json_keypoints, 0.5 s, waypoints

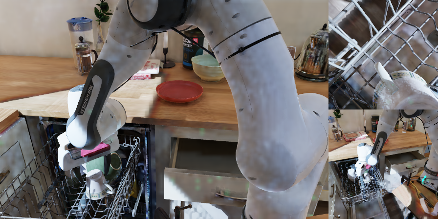R 413 389 -178, 0 0 -100, -45 89 0, 82. Camera -340 290 459, 87 -17 -46, -19 -98 0
{"arm": {"points": [413.6, 389.6, -58.4, 436.2, 343.8, -178.3, 390.3, 434.7, -178.4]}}

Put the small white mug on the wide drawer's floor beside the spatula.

{"arm": {"points": [415.1, 391.3, -62.1, 423.6, 371.6, -182.2, 404.0, 410.7, -182.1]}}
